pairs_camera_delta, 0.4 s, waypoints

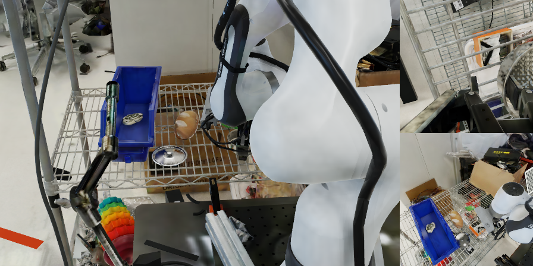R 115 50 1212, 2 73 68, 15 -68 72, 36. Camera 713, 0 -85 -53

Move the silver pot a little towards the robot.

position x=+3 y=-3 z=+8 rotation rx=+0.2 ry=+0.9 rz=-0.4 grip=-36
